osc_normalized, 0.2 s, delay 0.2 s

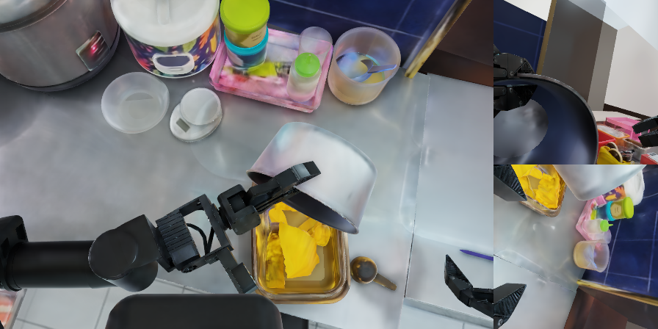R 263 -447 304, 75 29 -60, 37 -93 0, 103. L 349 -140 405, 54 -84 7, -10 -15 -98, 8. Camera 141 -48 1115, 29 2 -96, 8 -100 0

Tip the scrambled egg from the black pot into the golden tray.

[0.000, 0.000, 0.000, 0.000, 0.000, 0.000, -1.00, 0.099, 0.062, 0.005, 0.099, 0.199, -0.001, 1.00]
